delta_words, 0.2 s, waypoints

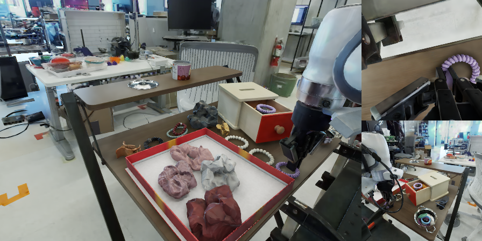R 294 323 410, 0 100 0, -88 0 -47, 10. Camera 336, 2 46 89, 100 -4 0

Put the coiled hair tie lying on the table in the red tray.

R right 2 up 32 near 3 tipaway 0 close 10
